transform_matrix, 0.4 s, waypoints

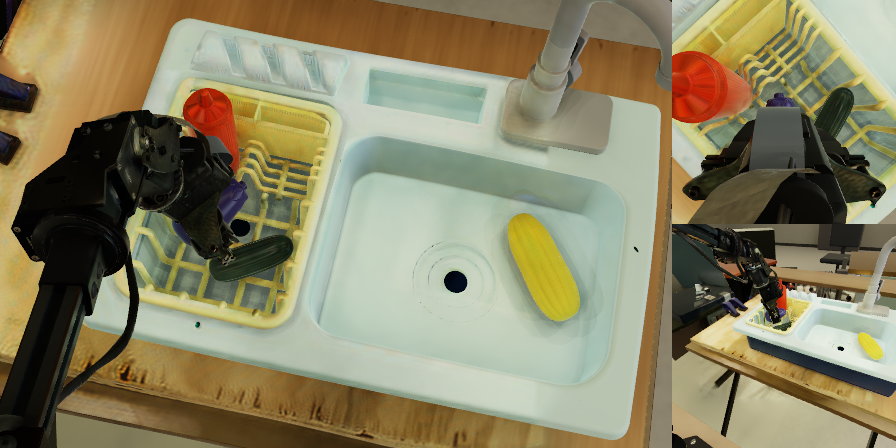R 364 36 54, 21 -18 -96, -66 -75 0, 34. Camera 107 -125 718, 38 9 -92, 24 -97 0
matrix: 0.722 -0.660 0.210 0.364 -0.635 -0.752 -0.178 0.036 0.275 -0.005 -0.961 0.054; gripper: 0.034

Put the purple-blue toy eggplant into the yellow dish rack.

matrix: 0.726 -0.654 0.213 0.364 -0.630 -0.756 -0.177 0.036 0.276 -0.006 -0.961 0.058; gripper: 0.048
